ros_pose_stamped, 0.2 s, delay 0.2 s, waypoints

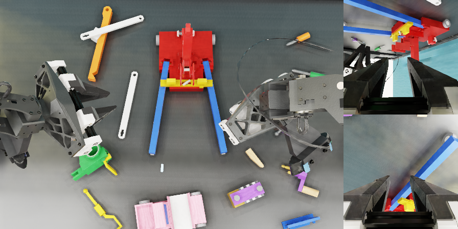R 64 -133 58, 16 22 -96, -65 76 7, 26. L 51 119 137, 34 -62 -71, 87 49 -1, 23. Camera -149 -10 780, 27 2 -96, 3 -100 -1
right_pose: {position: {x: 0.0641, y: -0.1329, z: 0.0579}, orientation: {x: -0.339, y: 0.931, z: 0.076, w: 0.112}}
right_gripper: {position: 0.0258}
left_pose: {position: {x: 0.0510, y: 0.1190, z: 0.1373}, orientation: {x: 0.468, y: 0.798, z: -0.195, w: 0.326}}
left_gripper: {position: 0.0235}

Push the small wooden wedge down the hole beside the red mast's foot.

right_pose: {position: {x: 0.0223, y: -0.1426, z: 0.0559}, orientation: {x: -0.322, y: 0.945, z: 0.028, w: 0.044}}
right_gripper: {position: 0.0260}
left_pose: {position: {x: 0.0504, y: 0.1192, z: 0.1374}, orientation: {x: 0.470, y: 0.797, z: -0.190, w: 0.329}}
left_gripper: {position: 0.0245}
